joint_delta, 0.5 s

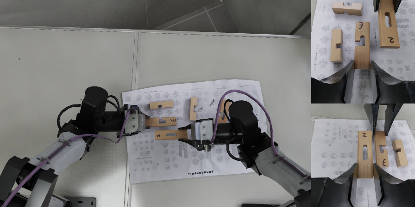R joints 29 93 30 28 -58 -37, 223 -30 67, -4 95 -30, 99 8 10, 27. L joints -21 95 31 21 56 40, 256 74 42, 9 -92 -38, -100 -8 -4, 27. Camera 146 42 1028, 17 1 -99, 4 -100 0

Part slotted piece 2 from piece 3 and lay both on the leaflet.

R519522478487484453473 L500500500500501502473
